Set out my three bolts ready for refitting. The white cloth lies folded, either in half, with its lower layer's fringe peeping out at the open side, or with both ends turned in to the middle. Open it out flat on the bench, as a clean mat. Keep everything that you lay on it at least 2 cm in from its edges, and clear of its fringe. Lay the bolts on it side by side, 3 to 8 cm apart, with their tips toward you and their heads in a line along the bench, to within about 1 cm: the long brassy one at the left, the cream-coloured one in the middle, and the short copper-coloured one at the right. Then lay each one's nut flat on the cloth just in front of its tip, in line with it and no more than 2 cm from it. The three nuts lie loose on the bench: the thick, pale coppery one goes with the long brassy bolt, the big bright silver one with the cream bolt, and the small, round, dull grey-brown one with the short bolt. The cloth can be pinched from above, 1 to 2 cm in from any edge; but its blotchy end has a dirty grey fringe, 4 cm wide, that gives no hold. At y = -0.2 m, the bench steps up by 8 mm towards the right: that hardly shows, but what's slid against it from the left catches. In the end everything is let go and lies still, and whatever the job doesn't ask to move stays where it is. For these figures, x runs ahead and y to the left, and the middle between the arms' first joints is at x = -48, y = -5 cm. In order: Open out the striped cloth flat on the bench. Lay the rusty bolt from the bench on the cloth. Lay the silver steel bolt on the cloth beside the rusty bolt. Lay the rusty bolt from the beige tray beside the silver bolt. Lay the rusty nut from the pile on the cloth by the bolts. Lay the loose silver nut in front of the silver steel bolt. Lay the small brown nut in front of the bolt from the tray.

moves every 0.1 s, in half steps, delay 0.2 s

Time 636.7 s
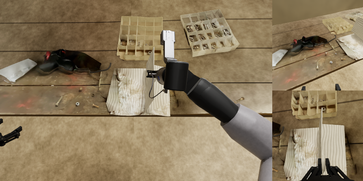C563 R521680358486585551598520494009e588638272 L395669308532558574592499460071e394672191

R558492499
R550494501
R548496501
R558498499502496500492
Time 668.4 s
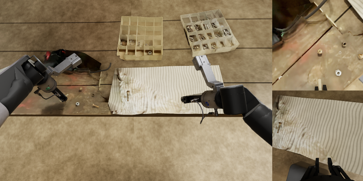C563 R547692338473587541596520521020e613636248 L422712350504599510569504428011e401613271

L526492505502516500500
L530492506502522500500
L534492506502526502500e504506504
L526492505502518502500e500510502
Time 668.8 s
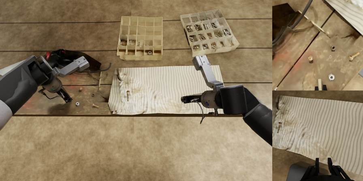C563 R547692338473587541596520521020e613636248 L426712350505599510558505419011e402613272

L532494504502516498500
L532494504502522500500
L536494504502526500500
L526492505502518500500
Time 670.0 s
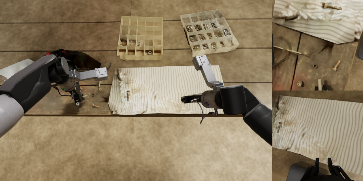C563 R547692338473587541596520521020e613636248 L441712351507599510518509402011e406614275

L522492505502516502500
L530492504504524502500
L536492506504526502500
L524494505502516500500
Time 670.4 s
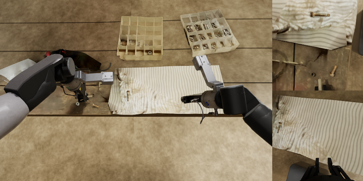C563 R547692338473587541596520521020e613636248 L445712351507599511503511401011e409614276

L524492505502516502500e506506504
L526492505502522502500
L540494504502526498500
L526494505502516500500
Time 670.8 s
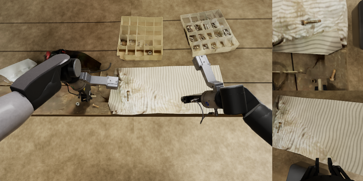C563 R547692338473587541596520521020e613636248 L450712351507599511488512401011e411614277

L524494505502516502500
L528494504502522502500
L534494504502526502500
L522494505502516502500
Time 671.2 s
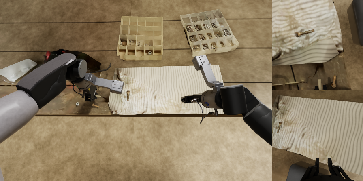C563 R547692338473587541596520521020e613636248 L455712352508599511474513404011e413614279

L522494505502516502500
L526494505504522502500
L534494504504526502500
L524494503502516502500
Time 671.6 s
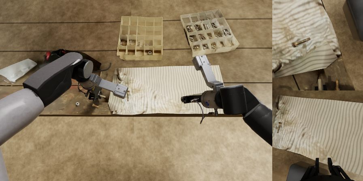C563 R547692338473587541596520521020e613636248 L460712352508599511460514409011e416614280

L524494505502516502500
L526494505502522502500
L532494504502526502500
L522496505502516502500
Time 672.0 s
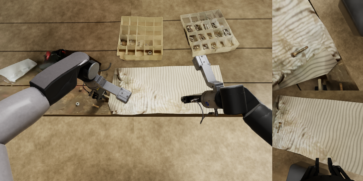C563 R547692338473587541596520521020e613636248 L465712352509599511448514416011e419614281

L522496505502516502500
L526494505504522502500
L534494504504526502500
L524494505502516502500
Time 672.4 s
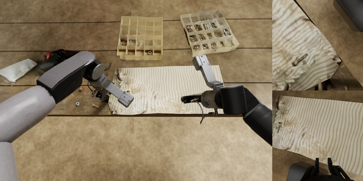C563 R547692338473587541596520521020e613636248 L469712353509599511436514425011e423614282

L524494505502516502500
L526494505504522502500
L532494504504524502500
L522494505502516502500
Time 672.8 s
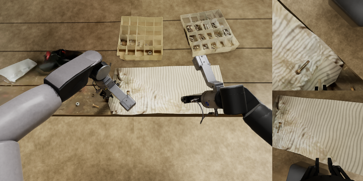C563 R547692338473587541596520521020e613636248 L474712353509599512425515435011e426615283

L524494505502516502500
L528496504504522502500
L534496504504526502500e518510505
L524494505502516502500e510510503
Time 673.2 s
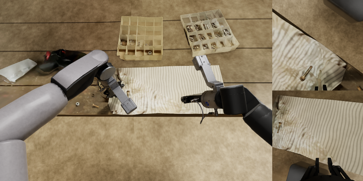C563 R547692338473587541596520521020e613636248 L479712353510599512417514447011e430615284

L528494504502516500500
L530494504504522500500
L536494504504524500500
L524492505504516502500
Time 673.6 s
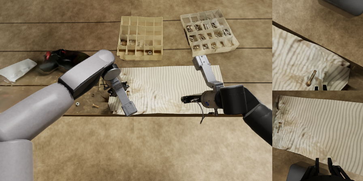C563 R547692338473587541596520521020e613636248 L483712353510599512409514460011e433617285

L524494505504516502500
L526494505504522502500
L530494504502522502500
L524494505502516502500
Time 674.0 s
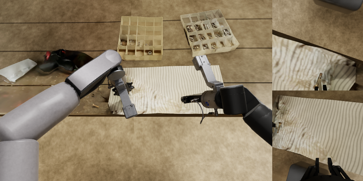C563 R547692338473587541596520521020e613636248 L488712354511599513405514474011e437618285

L524496505504514502500
L522496505504516502500e512514501
L522496503502516502500e510516501
L524494501502512498500
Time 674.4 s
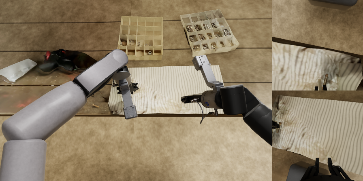C563 R547692338473587541596520521020e613636248 L492712354509599513402511486011e441619286

L522494503502512500500
L520494503502512500500
L514494503502506500500
L510496503502504500500
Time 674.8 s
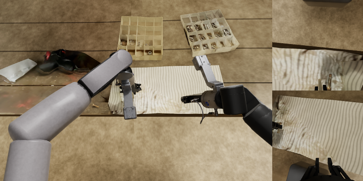C563 R547692338473587541596520521020e613636248 L495712354511599513401512495011e443621286

L510498503502506500500
L512500501502508500500
L510500503502506500500
L512500503502506500500e508516500
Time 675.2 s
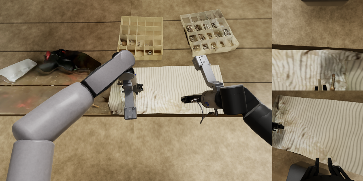C563 R547692338473587541596520521020e613636248 L497713354511599513401511498011e444622286

L512500503502508502500e508518500
L516500499500506498500
L514498501500506500500
L514498503502506500500
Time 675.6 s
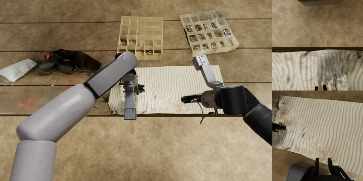C563 R547692338473587541596520521020e613636248 L498714354511599513401511503011e446624286

L516498503502506500500
L512500503502508500500
L510498503502506500500
L504496502
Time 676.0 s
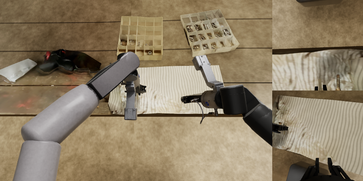C563 R547692338473587541596520521020e613636248 L500715355511599513401510508011e448625286

L504494504
L504494504
L504494502
L504496502
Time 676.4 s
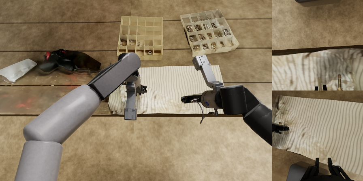C563 R547692338473587541596520521020e613636248 L500715355511599513401510509011e448625286

L502496502
L502496504
L500496502
hold
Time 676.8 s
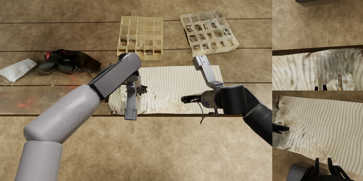C563 R547692338473587541596520521020e613636248 L501715355511598513401510509011e449625286

hold
hold
hold
L498504502
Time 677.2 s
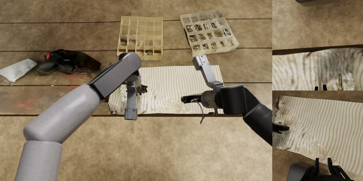C563 R547692338473587541596520521020e613636248 L501715355511598513401510509011e449625286

L498508502
L500510500
L502512496
L500512498
L500512498
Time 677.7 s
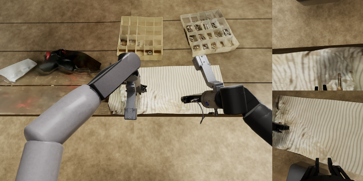C563 R547692338473587541596520521020e613636248 L500716355512598514401510509011e449626286

L500512498
L500510498
L500506498
L500504496
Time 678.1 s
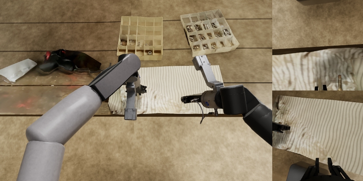C563 R547692338473587541596520521020e613636248 L500717356512598514401510509011e449627286

L500504496
L500502496
hold
hold
hold
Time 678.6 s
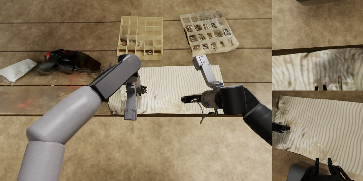C563 R547692338473587541596520521020e613636248 L500717355512598513401510509011e449627286

hold
L500490500500500500514
L500478500500500500512
L500476502500500500508
L492480500500492500500
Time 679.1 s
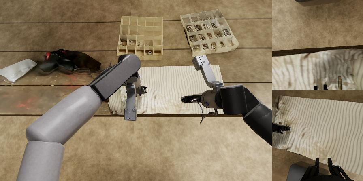C563 R547692338473587541596520521020e613636248 L500716355511599513401510509022e448626286

L482484497498484500500
L476482495498482502500
L476482495498484502500
L478486495498482500500e468502500
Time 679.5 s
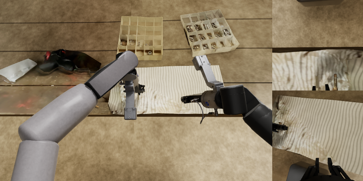C563 R547692338473587541596520521020e613636248 L496713354509599513400509500022e445624286

L474492497498480502500e468504500
L478496493498480500500
L480498493498482500500
L478496493498482500500
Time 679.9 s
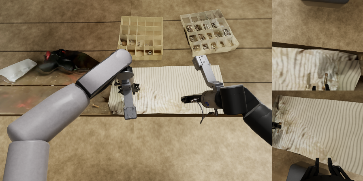C563 R547692338473587541596520521020e613636248 L491712353505599512401507486022e439623286

L476496493498480502500
L474496493500480502500
L478494495500484502500
L476494495498482502500
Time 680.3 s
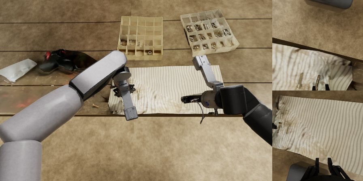C563 R547692338473587541596520521020e613636248 L485712352502599512404505472022e435622285

L476496495500480502500
L474496495500480502500e486478497
L478496495500482502500e492474496
L470496500502482504500
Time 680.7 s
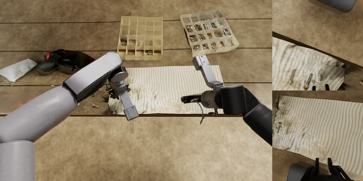C563 R547692338473587541596520521020e613636248 L481712350499599510409504459022e431621285

L472498496500482502500
L470498494500480502500
L476496495500482502500
L476496493500482502500e494478496
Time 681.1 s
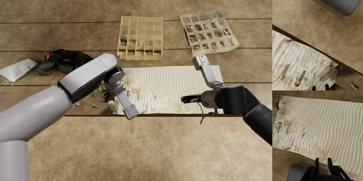C563 R547692338473587541596520521020e613636248 L475712349496599511415502447022e428618284

L474498495500480504500e496474496
L466496498502480506500
L474496495502484504500
L474498493500482502500
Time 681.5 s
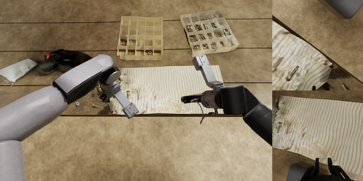C563 R547692338473587541596520521020e613636248 L469712348492599510424500435022e426615283

L474498493500480502500
L472498496502480502500e494480496
L476496495502482502500e498478496
L474494497502486506500
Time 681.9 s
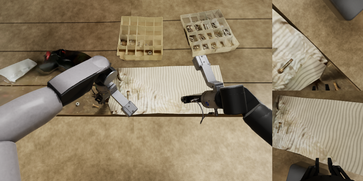C563 R547692338473587541596520521020e613636248 L464712346490599509434500425022e424613283

L480498497502486504500
L482498497502486502500
L484498497502488500500
L486498497502490500500
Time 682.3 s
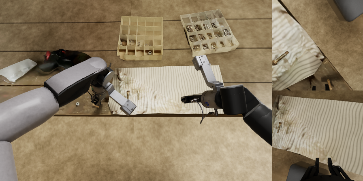C563 R547692338473587541596520521020e613636248 L459712346486599509442499419022e422611282

L486498497500490502500
L492498498500492502500
L494498500502494500500
L492500500502494500500
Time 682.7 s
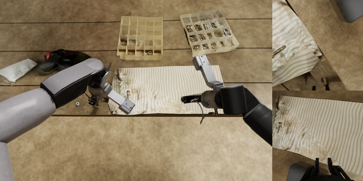C563 R547692338473587541596520521020e613636248 L456712345484598509448499415022e421611281

L490500499500494502500
L492500498500494502500
L494500498502494500500
L494502498502494500500
